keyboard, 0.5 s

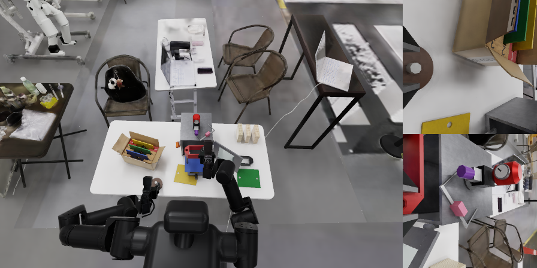R 54 1122 638, -2 54 84, 100 1 1, 27. L -263 1304 489, 5 65 76, 100 0 -6, 40. Camera 1380, 2 83 56, 100 -2 0

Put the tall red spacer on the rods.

R> d1 f15 l1 x27
